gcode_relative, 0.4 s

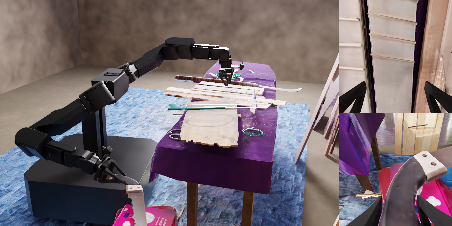R 296 -489 -116, 93 -8 -37, -8 -100 1, 45. L 684 385 67, 14 -2 -99, -12 -99 0, 79. Base. Camera 739 -1790 661, -17 92 -34, 98 18 0

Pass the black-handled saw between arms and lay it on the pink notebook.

T1 G91 G1 X24.6 Y-9.9 Z-46.9 A-1.1 B-0.4 C0.9 S0.9
T2 G91 G1 X0.0 Y0.0 Z0.0 A0.0 B0.0 C0.0 S79.3
